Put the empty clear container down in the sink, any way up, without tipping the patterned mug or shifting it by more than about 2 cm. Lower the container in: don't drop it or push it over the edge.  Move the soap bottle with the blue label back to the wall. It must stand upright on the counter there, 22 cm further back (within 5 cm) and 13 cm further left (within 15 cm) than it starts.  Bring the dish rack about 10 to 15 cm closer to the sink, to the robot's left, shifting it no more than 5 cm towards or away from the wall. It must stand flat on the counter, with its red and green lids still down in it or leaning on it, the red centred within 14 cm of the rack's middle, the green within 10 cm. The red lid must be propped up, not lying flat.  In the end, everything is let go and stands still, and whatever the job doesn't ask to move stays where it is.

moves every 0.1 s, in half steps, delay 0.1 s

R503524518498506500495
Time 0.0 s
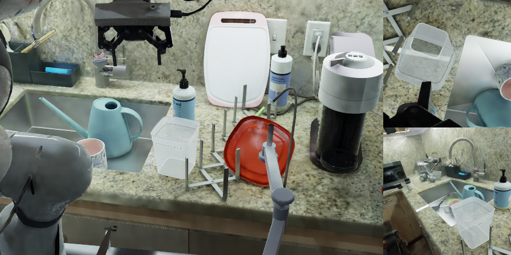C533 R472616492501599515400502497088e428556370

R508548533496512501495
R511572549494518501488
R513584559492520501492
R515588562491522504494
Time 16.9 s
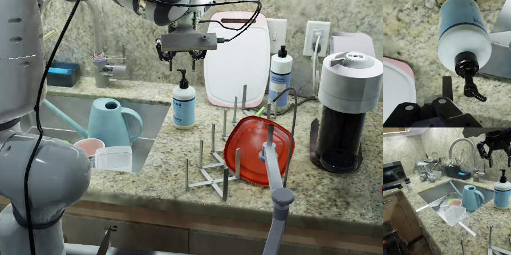C533 R492652566498595532401501490058e442550447

R513510526
R513510526
R512510522
R509508517
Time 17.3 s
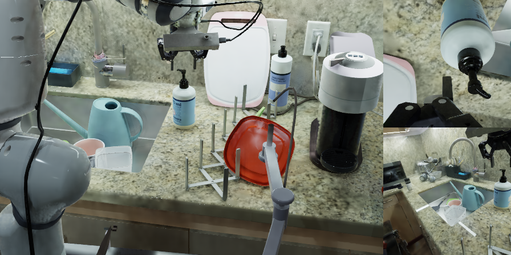C533 R493653568497594533401501489058e443551449

R506506509
hold
hold
R497496496
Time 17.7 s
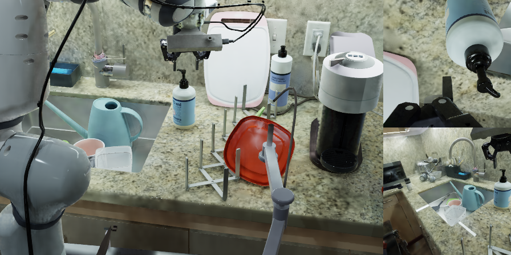C533 R494654570496594533401500488058e444552451

R497496494
R497496494
R497496494
R497496494
R497496494
R497496494
R497498494
R497498494
R497500494
R497502494
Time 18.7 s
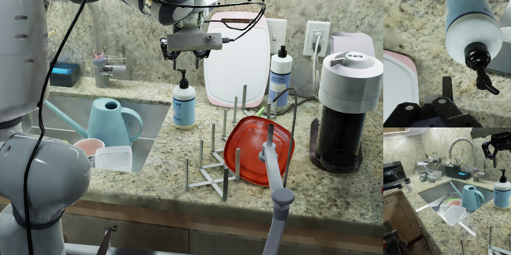C533 R494653570496594533401500488058e444552451

R497502494
R497502496
hold
hold
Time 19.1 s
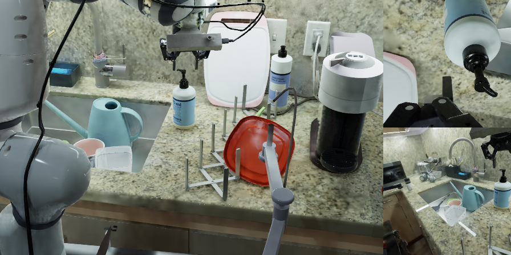C533 R494654569496594533401500488058e444552450

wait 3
R499520508502504500500
R499538514502506500500
R498554521502510500500
R499562529502512500500
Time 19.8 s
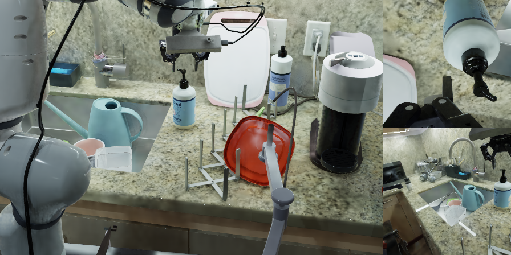C533 R494656569496594533401500489058e444552451

R500562533502512500500
R500556533502510500500
R501546530502510500500
R503532526502508500500
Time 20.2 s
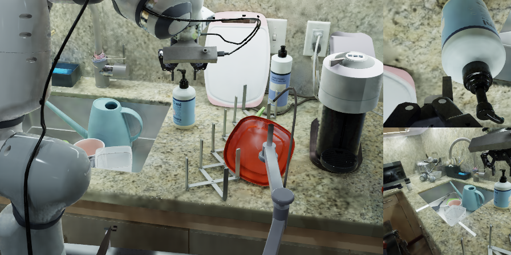C533 R493664571497594533400500493058e444554454

R504526524502508500500
R504524524502506500500
R503524526502506500500
R503528526502506500500
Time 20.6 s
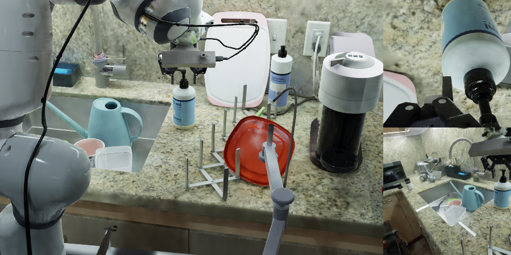C533 R493666571498594533400500495058e444555456

R503528528502508500500
R503524528502506500500
R505518526
R504512524
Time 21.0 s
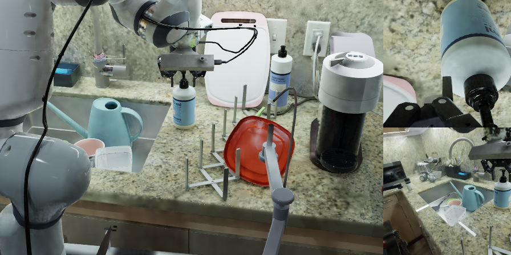C533 R492668572498594533400499497058e445556457

R504510524
R504508524
R504508524502504500460
R504508522502502500460
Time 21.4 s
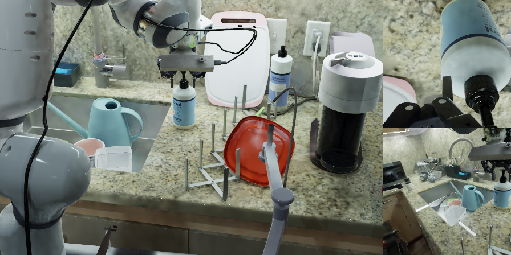C533 R492669573499594533400500497056e445556458

R505508517502502500460
R504506511500500500460
R503502506500500500463
R500500500500500500472
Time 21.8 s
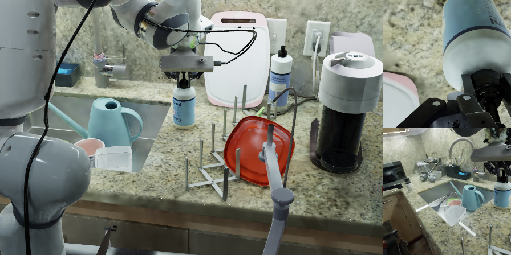C533 R493669575499594534400500498027e445557460

R499502496498500500474
R499502496498500500474
R499502496498500500474
R499502496
R499502496
R499502496
R499502496
R499502496
R499502496
R499502496
R499502496
R499502496
R499502496
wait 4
R498476500
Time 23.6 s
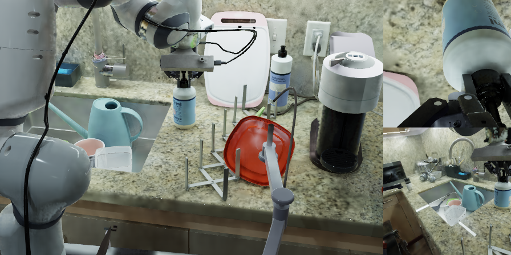C533 R493669575499594534400500498027e445557460

R498452502
R491442530502508500490
R488434559504518499490
R486430578506522499490
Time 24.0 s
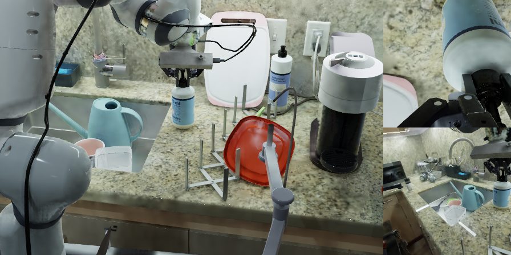C533 R492667576500595531400499501027e444558461

R485444596506524497490
R487460606508526497490
R490474612508528497490
R491480618506528497490
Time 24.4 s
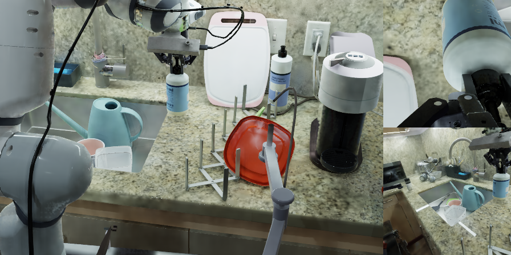C533 R487663587504595531401499514027e441561465

R491480619506528497490
R493478621506528497490
R489476622508526497490
R486474623508524497490
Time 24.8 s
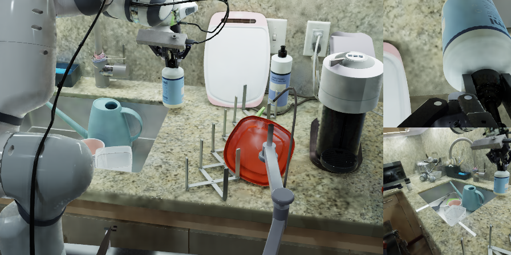C533 R483664601508595529404500527027e439569475

R483474621508520497490
R479472620508518497490
R477472618508516497490
R478472612508512497490
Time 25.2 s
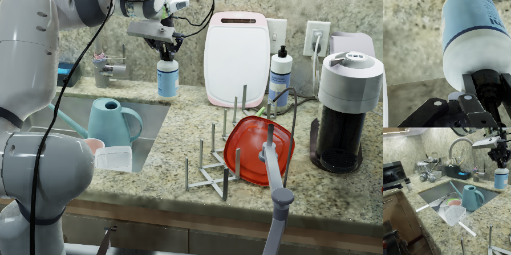C533 R478664614511595528407500537027e437579483

R485474594508510499490
R493486576510506498490
R501496561510504498490
R505502550508504499490
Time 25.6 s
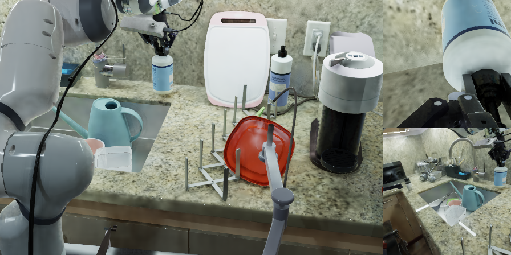C533 R474666623513595528408501540027e437590489

R505500542508502499490
R507494537508502499490
R506488533508502501490
R505492530508502501490
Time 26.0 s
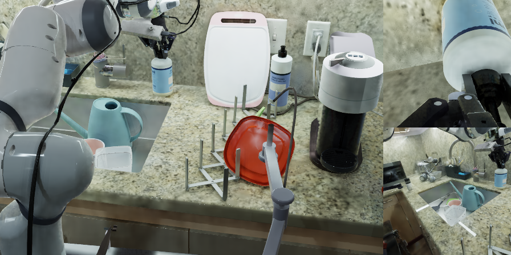C533 R474669626514595528409502541027e437595491

R505498528508502501490
R505502528506502501490
R506504523506502501490
R506502521506500501490
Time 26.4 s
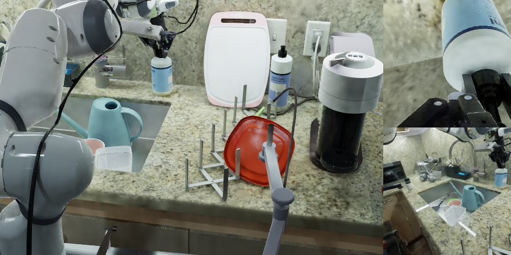C533 R473669628515595528409502542027e437597492

R507502517506500501490
R507502515
R507502515
R507502515
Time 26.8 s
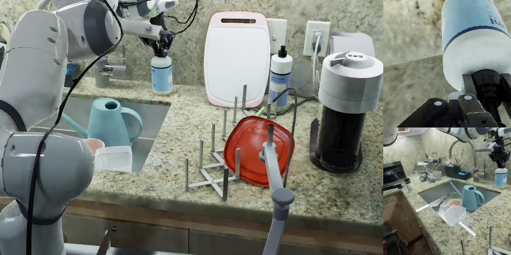C533 R473669628515595529409502542027e437598492

R506502513
R506502511
R503502508
R501502506
